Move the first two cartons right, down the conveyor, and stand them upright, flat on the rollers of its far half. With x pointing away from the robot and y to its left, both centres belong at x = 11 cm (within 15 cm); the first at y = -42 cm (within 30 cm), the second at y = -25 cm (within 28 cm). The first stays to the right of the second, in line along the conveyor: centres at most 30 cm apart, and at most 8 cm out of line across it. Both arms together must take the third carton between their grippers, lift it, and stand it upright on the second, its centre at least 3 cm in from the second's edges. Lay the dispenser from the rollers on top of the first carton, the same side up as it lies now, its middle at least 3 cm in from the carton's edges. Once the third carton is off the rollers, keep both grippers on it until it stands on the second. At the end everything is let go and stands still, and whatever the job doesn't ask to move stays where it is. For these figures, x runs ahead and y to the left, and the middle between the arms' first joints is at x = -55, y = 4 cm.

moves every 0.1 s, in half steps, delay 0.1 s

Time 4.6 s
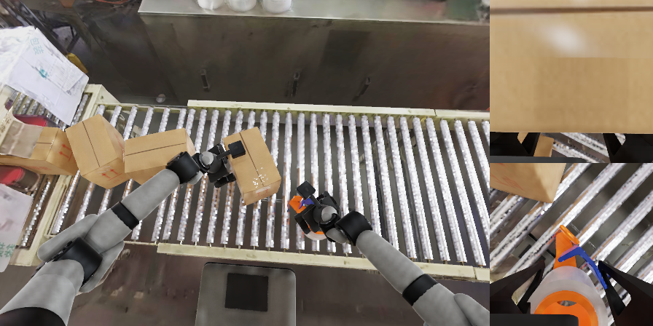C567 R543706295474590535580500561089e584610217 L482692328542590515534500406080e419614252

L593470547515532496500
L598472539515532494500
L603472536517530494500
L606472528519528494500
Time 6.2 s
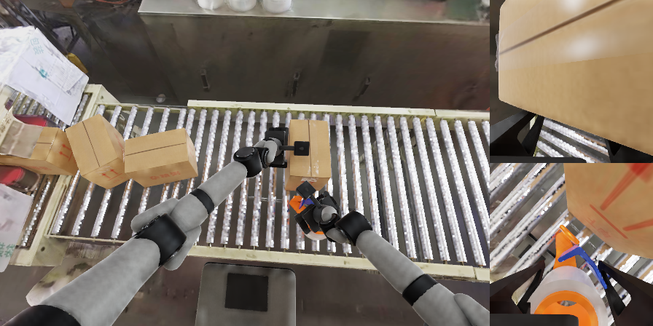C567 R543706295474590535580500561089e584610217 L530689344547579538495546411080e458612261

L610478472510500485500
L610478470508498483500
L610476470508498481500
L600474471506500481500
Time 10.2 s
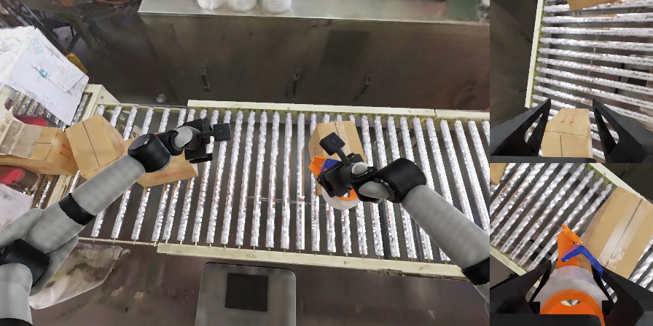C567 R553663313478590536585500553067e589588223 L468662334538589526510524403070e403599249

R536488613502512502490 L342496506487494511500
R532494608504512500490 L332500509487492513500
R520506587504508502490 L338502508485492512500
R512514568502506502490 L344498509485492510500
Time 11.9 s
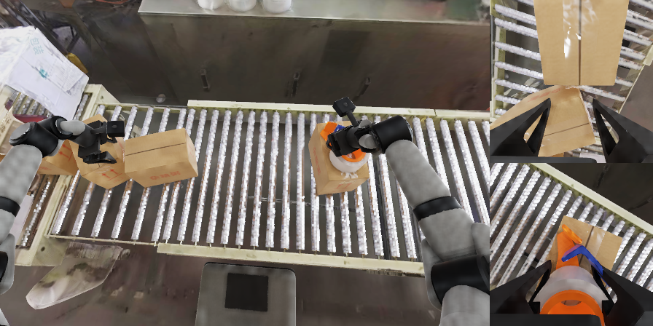C567 R565669340482590539591500542067e575595242 L392669334521598502519498402070e397591247

L500496504
hold
hold
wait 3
R500500500500500500523 L503490494508492501510
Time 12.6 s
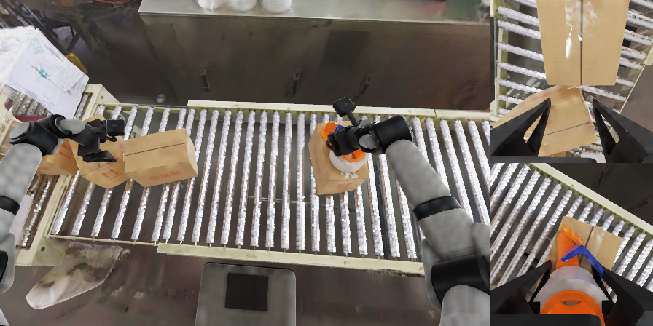C567 R565669340482590539591500542067e575595242 L392668334520598502518499402070e396590246

R502500500500500500523 L505478489514486504510
R500490500500500500521 L507470473525474507507
R500480500500500500506 L499472458535462510500
R500454500 L500484444539458510500
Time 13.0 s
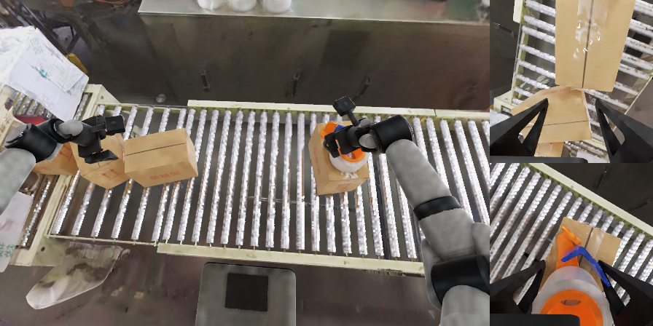C567 R564668341481590540590500543088e575595242 L396661334516596521530515406079e390584239

R504434498 L497492439539454512500
R510426499 L501498440539452512500
R512428499 L507500440539454510500
R508448497 L506512444539456510500
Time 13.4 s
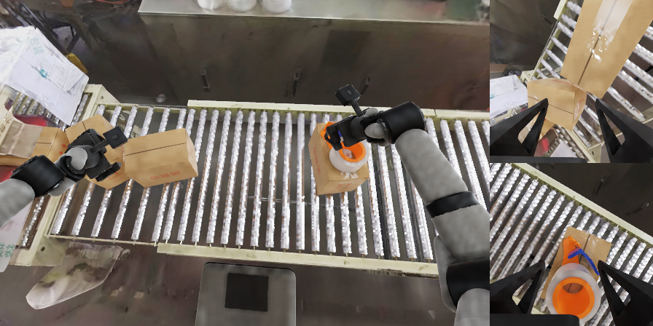C567 R563656341480589540590500543088e577590242 L398656326498584553554546430079e383574227

R506464497 L506522444535458510500
R505484494 L505534456518474504500
R505496494 L504528468508486503500
R505500494 L495524473509484505500e491680416
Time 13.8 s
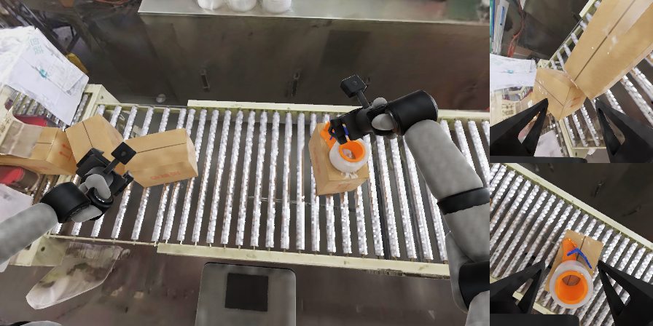C567 R564650341481589541590499543088e578587241 L400657321482570569565561455079e382579224

R505500494 L503538458504486504500e499658423
R505500494 L507564436494488499500e504624432
R505500494 L498558443490492499500e505566454
R502500496 L499536470492498497500
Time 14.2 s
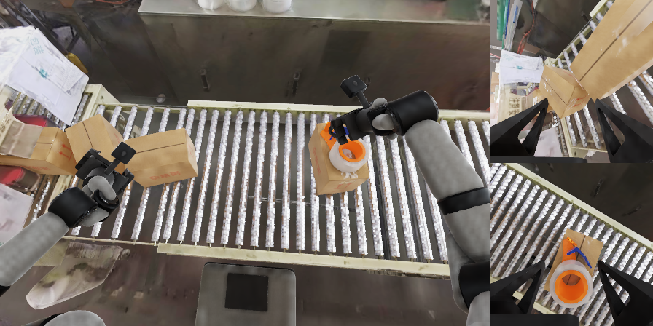C567 R564650341481590540590499543088e578587241 L400658319476566571566565462079e381597216

L503512490
L501506494
L503510492
L503508492
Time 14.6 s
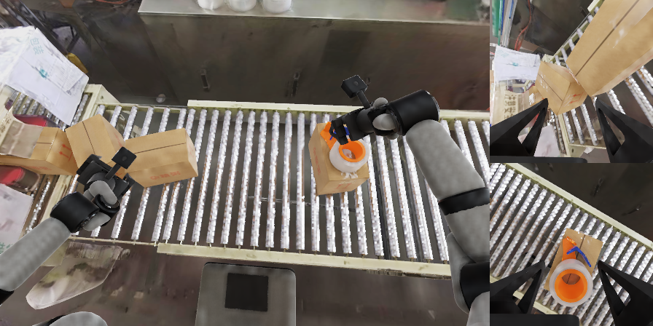C567 R564650341481590540590500543088e578587241 L399660318475567570566564462079e381599214

L503506494
L502504496
hold
hold
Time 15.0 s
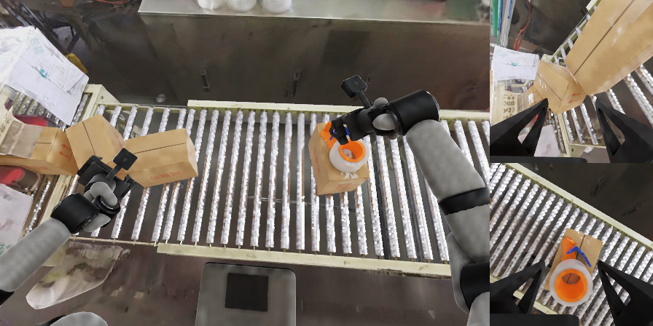C567 R564650341481590540590500543088e578587241 L399660317475567570566564461079e381599214

L504514500
L504526500
L505550507e521558492
L500562518e531574491
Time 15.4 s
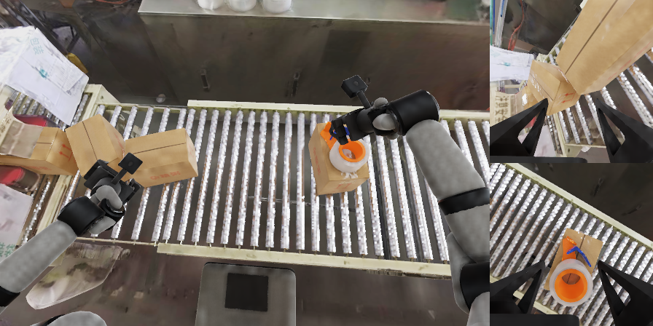C567 R564650341481590540590500543088e578587241 L402665316477569569566563459079e383602214

L509584513
L508586515
L509564527
L513552530e548566503
